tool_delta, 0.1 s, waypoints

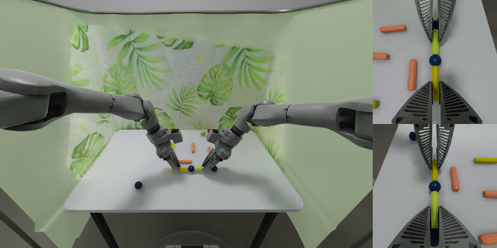R 92 562 541, -50 86 -1, 0 1 100, 17. L -43 562 540, 38 92 0, 1 0 -100, 16. Base. Camera 596, 0 50 87, 100 0 0

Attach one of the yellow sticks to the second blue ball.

R499500503500500500483 L498500503500499499484 B500500500
